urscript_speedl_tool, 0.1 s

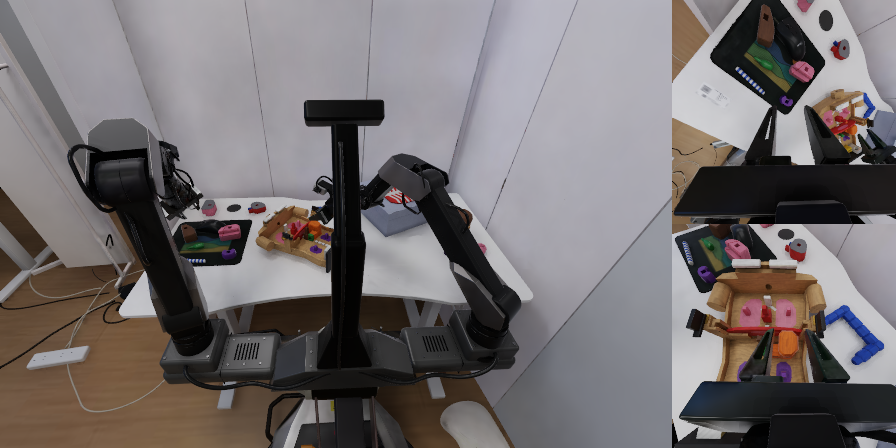R -71 565 794, -72 56 41, 49 0 87, 41. L -413 459 659, -12 84 53, 69 -31 65, 35. Camera 673, 0 61 80, 100 0 0

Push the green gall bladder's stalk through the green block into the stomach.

speedl(in_tool([-0.006, 0.000, 0.001, 0.00, 0.00, 0.00]), a=5) # right
rq_move(146) # right
speedl(in_tool([0.077, 0.009, 0.124, 0.33, -0.34, -1.04]), a=5) # left
rq_move(156) # left
